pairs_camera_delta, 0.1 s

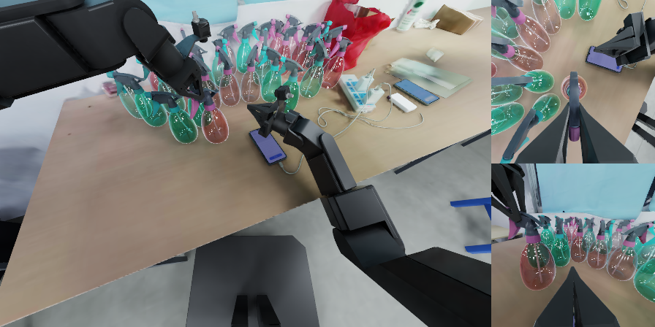R 15 -170 467, -82 -51 27, 58 -71 40, 0. L -118 -174 382, 30 21 93, 69 62 -36, 12. Base. Camera 450, 0 -50 -86

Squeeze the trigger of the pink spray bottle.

R: position x=+0 y=+0 z=+0 rotation rx=+0.0 ry=+0.0 rz=-0.1 | L: position x=-20 y=+15 z=-9 rotation rx=+0.1 ry=+1.9 rz=+3.5 grip=-12
